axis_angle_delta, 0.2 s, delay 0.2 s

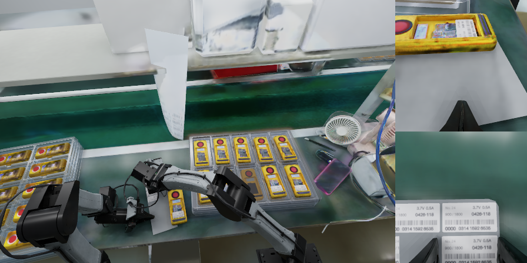R 335 140 17, 47 12 -87, 22 -98 -2, 48. L 191 176 14, 2 -90 -44, -100 -4 3, 0. Camera -104 -10 847, 65 -4 -76, -9 -100 -3

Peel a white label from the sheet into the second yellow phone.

right position: -0.3 -0.6 -0.6; rotation: -0.68 0.67 0.30 1.3; gripper: 3.9
left position: 0.0 0.7 -1.6; rotation: 0.98 -0.12 -0.18 5.6
